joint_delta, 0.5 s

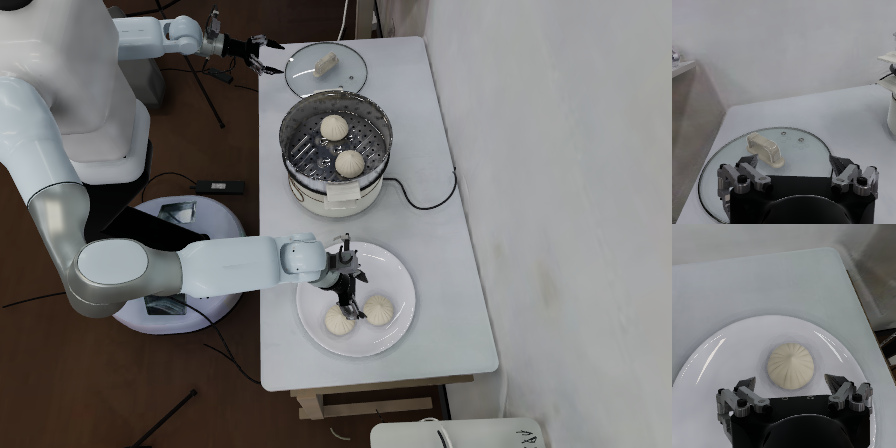R joints 16 30 -76 74 115 -27 24, 615 -450 89, 49 -7 -87, -14 -99 0, 90. L joints 94 -77 -48 -112 -6 12 15, 440 340 121, 93 -3 -38, -9 -98 -15, 90. Camera 514 -785 1184, 4 45 -89, 100 -9 0

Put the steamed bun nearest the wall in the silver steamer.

R473543493427491513461499
